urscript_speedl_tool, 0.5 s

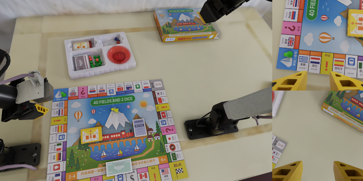R 257 300 428, -20 93 31, 77 -5 64, 37. L -231 447 164, 48 86 14, 26 2 -97, 26. Camera 558, 9 89 45, 100 -10 0

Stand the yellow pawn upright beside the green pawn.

speedl(in_tool([-0.055, 0.099, -0.063, -0.23, 0.05, 0.69]), a=5) # right
rq_move(154) # right
speedl(in_tool([0.180, -0.015, 0.148, -0.40, 0.58, 0.53]), a=5) # left
rq_move(184) # left
